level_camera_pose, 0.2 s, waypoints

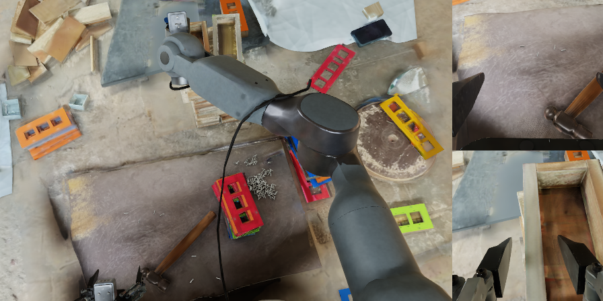R -120 845 716, -9 73 68, 99 0 12, 46. L -267 973 130, -8 59 80, 100 1 9, 101. Camera 1161, 0 91 42, 100 0 0
R470711429491573568599500512046 L433743283492559580600501509101

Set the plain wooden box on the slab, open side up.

R470711429491573568599500512002
